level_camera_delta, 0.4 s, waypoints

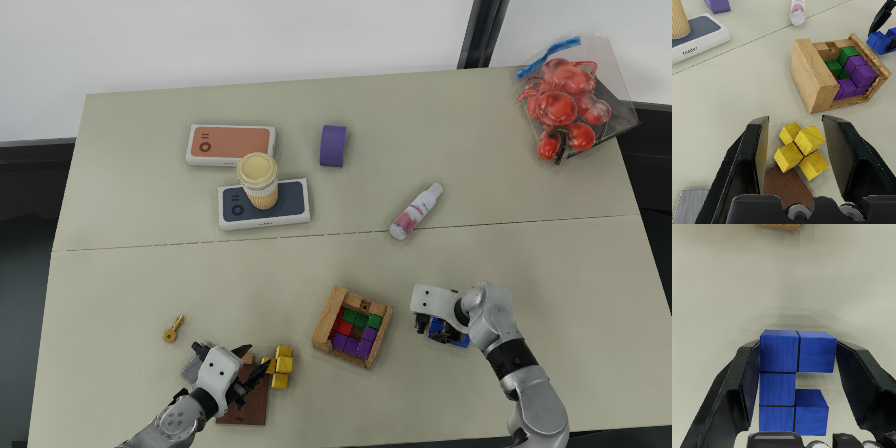R 164 1019 286, -33 94 8, 25 1 97, 48. L -144 935 210, 57 44 69, 78 -6 -62, 36. Camera 1058, -2 90 43, 100 2 0

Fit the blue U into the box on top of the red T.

R462441500510528547486 L600473509526494457501
